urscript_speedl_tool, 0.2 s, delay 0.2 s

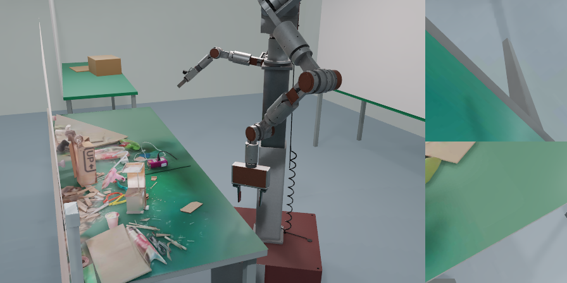R -202 525 2518, -73 68 12, 16 -1 99, 84. L 156 800 1471, 0 100 -1, 92 0 -38, 84. Base. Camera 871, 0 34 94, 100 0 0

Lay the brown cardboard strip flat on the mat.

speedl(in_tool([0.000, 0.000, 0.000, 0.00, 0.00, 0.00]), a=5) # right
rq_move(0) # right
speedl(in_tool([0.000, 0.000, 0.000, 0.00, 0.00, 0.00]), a=5) # left
rq_move(0) # left
set_base([0.049, 0.001, -0.08])
